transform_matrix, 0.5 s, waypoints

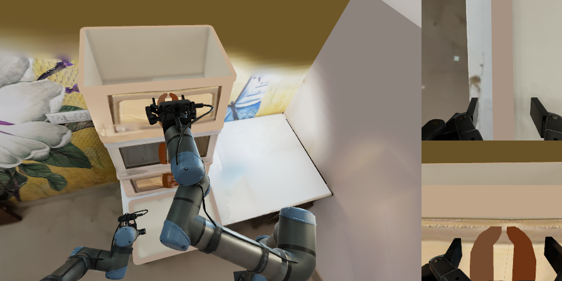R 531 21 796, 97 17 -18, 18 -98 0, 88. L 296 214 26, 26 4 -96, 18 -98 0, 59. Camera -12 3 1342, 56 -16 -81, -9 -99 13
right matrix: 0.175 0.177 0.969 0.531 0.036 -0.984 0.173 0.021 0.984 0.005 -0.178 0.796; gripper: 0.088
left matrix: 0.950 0.175 0.259 0.296 0.170 -0.984 0.044 0.214 0.263 0.003 -0.965 0.026; gripper: 0.059

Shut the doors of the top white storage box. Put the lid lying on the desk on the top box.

right matrix: 0.163 0.177 0.971 0.540 0.029 -0.984 0.174 0.022 0.986 -0.001 -0.165 0.796; gripper: 0.087
left matrix: 0.951 0.175 0.253 0.296 0.170 -0.984 0.045 0.214 0.257 0.000 -0.966 0.026; gripper: 0.003
